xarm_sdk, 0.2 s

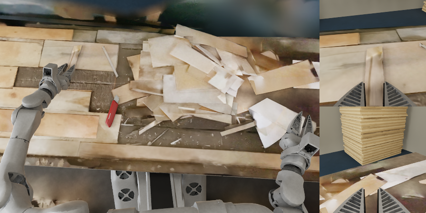R 300 -538 241, 78 -53 -34, -56 -83 0, 20. L 678 399 23, 78 -19 -59, -23 -97 0, 29. Camera 86 14 1151, 30 -3 -95, -7 -100 1
right.set_servo_cartesian([299.7, -537.6, 241.2, 179.6, -69.9, -33.9])
right.set_gripper_position(141)
left.set_servo_cartesian([677.8, 399.1, 23.1, -179.7, -53.7, -13.8])
left.set_gripper_position(205)

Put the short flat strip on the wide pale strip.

right.set_servo_cartesian([297.2, -542.3, 241.2, 179.0, -70.1, -33.6])
right.set_gripper_position(144)
left.set_servo_cartesian([677.7, 399.0, 22.9, -179.6, -53.7, -13.8])
left.set_gripper_position(179)
